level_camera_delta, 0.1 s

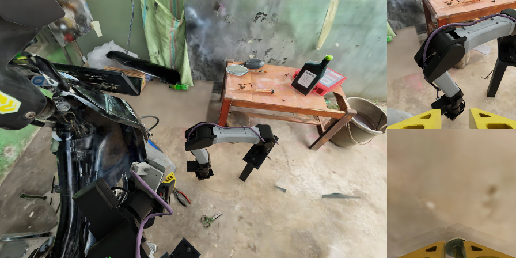R 63 1121 422, 0 100 -1, 97 0 26, 11. L -71 461 182, 46 38 80, 87 0 -50, 18. Camera 1151, 0 81 58, 100 0 0

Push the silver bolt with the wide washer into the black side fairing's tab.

R497500500500500501489 L500500500500500500499
